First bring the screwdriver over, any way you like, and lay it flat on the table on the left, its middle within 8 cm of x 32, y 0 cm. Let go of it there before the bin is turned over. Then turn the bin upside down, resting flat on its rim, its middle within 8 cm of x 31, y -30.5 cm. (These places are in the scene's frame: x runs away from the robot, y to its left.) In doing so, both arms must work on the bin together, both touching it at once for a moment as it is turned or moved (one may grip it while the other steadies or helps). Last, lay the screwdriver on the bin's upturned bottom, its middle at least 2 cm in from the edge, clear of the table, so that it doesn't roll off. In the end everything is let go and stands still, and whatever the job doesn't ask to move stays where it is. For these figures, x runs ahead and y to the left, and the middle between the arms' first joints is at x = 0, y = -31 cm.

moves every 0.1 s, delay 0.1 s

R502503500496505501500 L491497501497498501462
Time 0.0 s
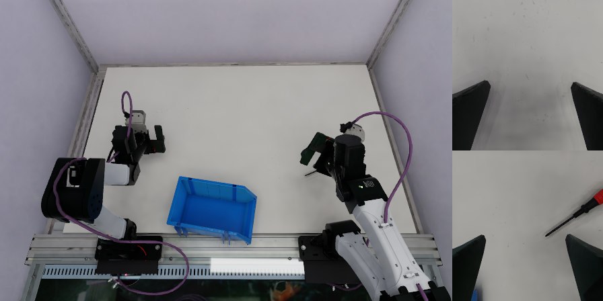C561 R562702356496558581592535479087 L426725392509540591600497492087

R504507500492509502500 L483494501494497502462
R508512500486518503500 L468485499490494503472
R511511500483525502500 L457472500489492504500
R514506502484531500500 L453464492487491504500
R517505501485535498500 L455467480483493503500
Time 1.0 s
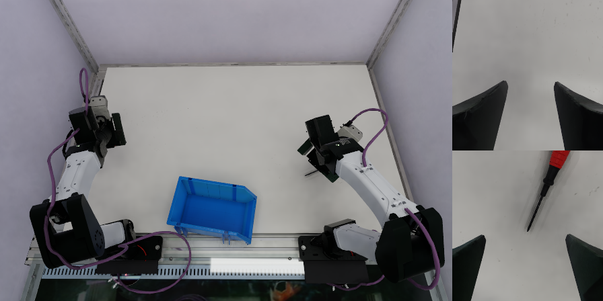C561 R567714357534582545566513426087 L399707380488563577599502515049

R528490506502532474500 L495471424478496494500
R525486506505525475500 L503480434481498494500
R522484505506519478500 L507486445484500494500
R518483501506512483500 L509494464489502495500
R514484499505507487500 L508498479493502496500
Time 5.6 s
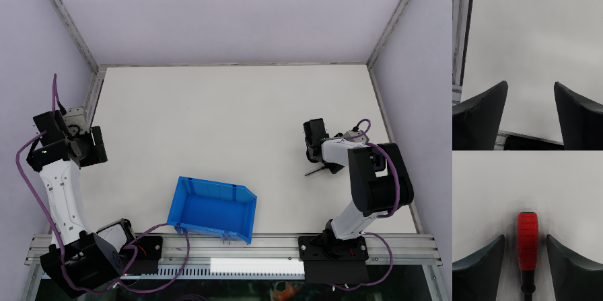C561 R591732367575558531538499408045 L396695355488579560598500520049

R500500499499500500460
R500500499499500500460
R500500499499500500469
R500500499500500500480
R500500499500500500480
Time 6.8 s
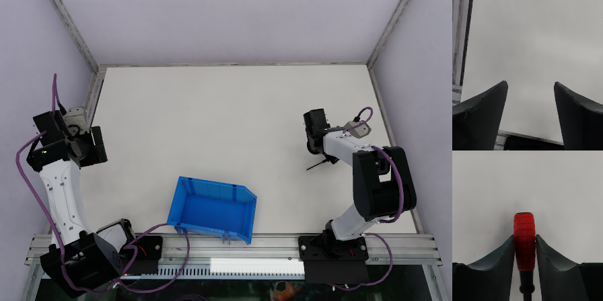C561 R589721372574559533542498409022 L396695355488579560598500520049

R423490552494469509490
R419500550492468509490
R415500548494467509490
R410495547496466509490
R406492544498465509490
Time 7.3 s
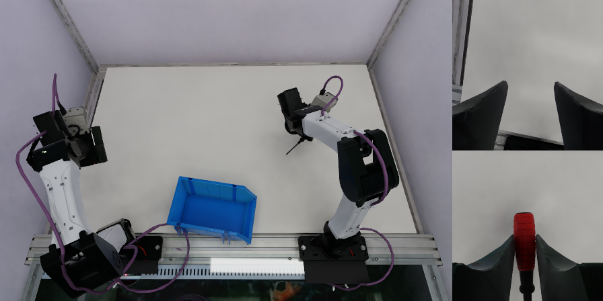C561 R564718391555566551570496429022 L396695355488579560598501520049

R402491542499465509490
R399491537501465509490
R397491533501465509490
R395491526502464509490
R393490522502464509490
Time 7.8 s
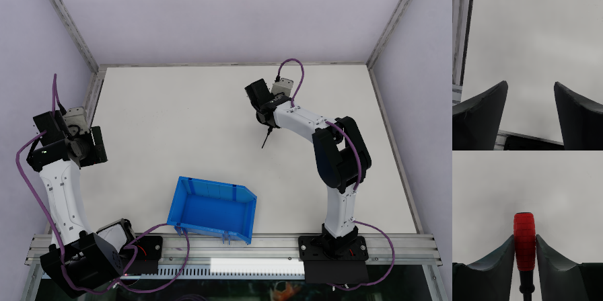C561 R533719403530571564592496461022 L396695355488579560598501520049

R392489516503464509490
R391488512504464509490
R390488505505463510490
R390487499505463510490
R390487493506463510490
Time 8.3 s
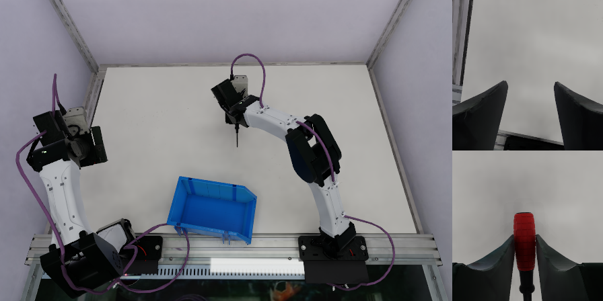C561 R499721407501572569600499500022 L396695355488579560598501520049

R389485489507463510490
R390484482507462510490
R391484476508462510490
R395483470508462510490
R397482466509463511490
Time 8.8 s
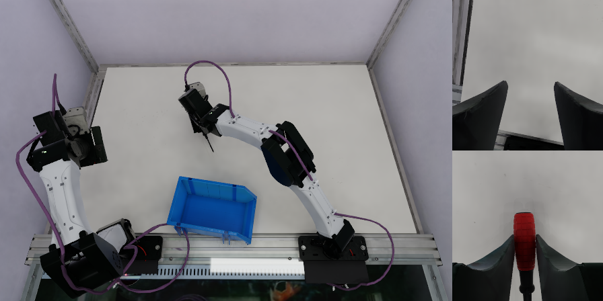C561 R465724401472570565592501539022 L396695355488579560598501520049

R404481463509465511490
R409480461509466512490
R418479461509469512490
R424477461509470512490
R432478464508473512490
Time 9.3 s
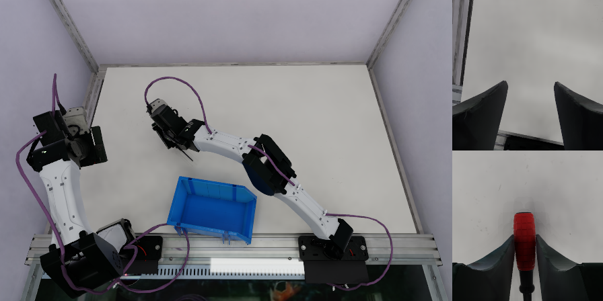C561 R438727388448566555573500569022 L396695355487579560598501520049

R437479465507475512490
R448486470505479511490
R457493475504483509490
R467497481502487508490
R473496487502490508490
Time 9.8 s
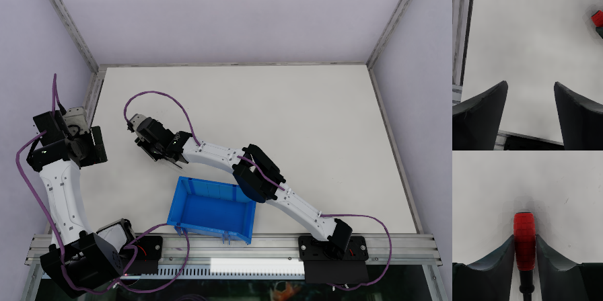C561 R425731378438564545557498582022 L396695355487579560598501520049

R476490491501492509490
R479491491500493508490
R480493490500493507490
R481495490500493507490
R482497490499493506490
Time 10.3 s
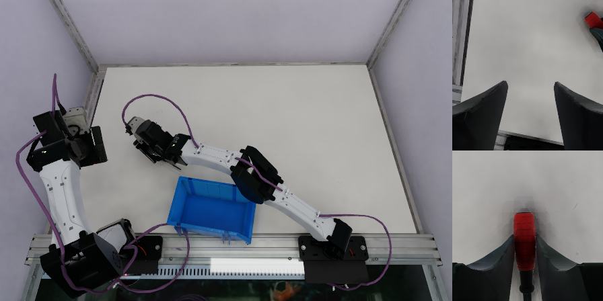C561 R423732378436563545556497583022 L396695355487579560598501520049

R483499489499493506490
R483499489499493505490
R484499489499493505490
R484499489498493505490
R485499488498493505490
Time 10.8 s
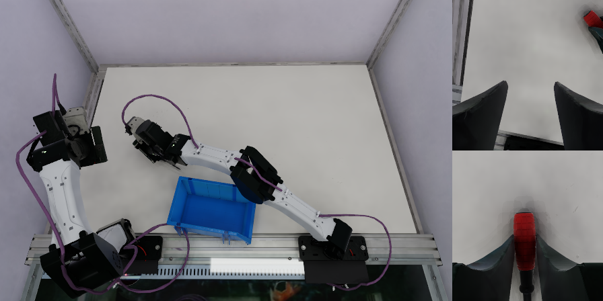C561 R423732379435562545555497583022 L396695355487579560598501520049

R485499488498494505490
R486499488498494505490
R487499489498494504490
R489499490499495503490
R492499491499496502490
R496499493
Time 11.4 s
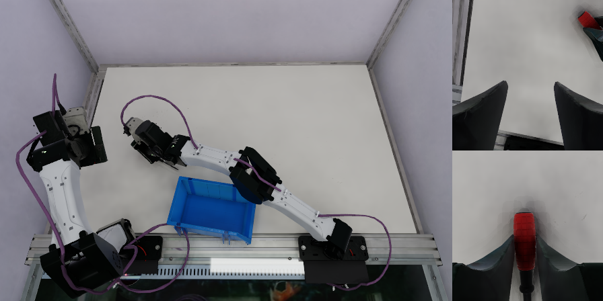C561 R420732377432560542552500585022 L396695355487579560598501520049

R498499496
hold
R503500503
R503500504
R503500504
R503500504
R503500503
R503499503
R502500503
R502500502
R502500502
R502500502500501500528
R502500501500501499528
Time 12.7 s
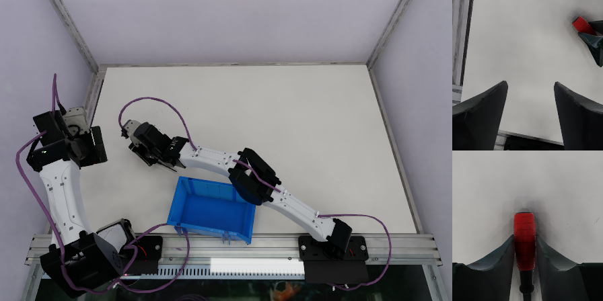C561 R418732375430559539550501587022 L396695355487579560598501520049

R502500501500501499526
hold
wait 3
R501497501
R501495501
R500480501501501502500
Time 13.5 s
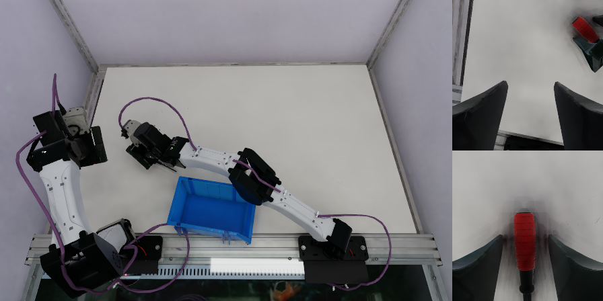C561 R418732375430560540550501587048 L396695355487579560598501520049

R498464502503500505500
R504442510504502508500
R511420518505504511500
R527407531504507512500 L513499503498506500500
R540399546504511513500 L526498506497512500500
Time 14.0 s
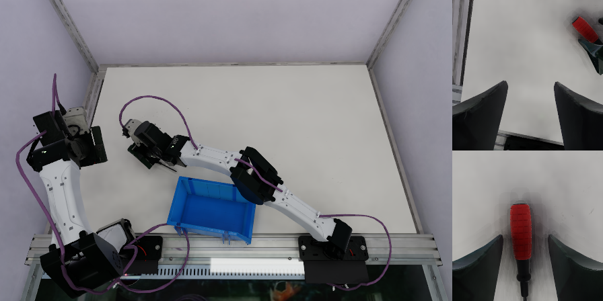C561 R422729375432561540551500586048 L396695355487579560598501520049

R553404553503514512500 L547496508494522501500
R561417552501515511500 L563494507492530502500
R566432542499514508500 L571494499490534503500
R567440533498513507500 L572496491489534505500
R567442525499513507500 L569498481489534507500
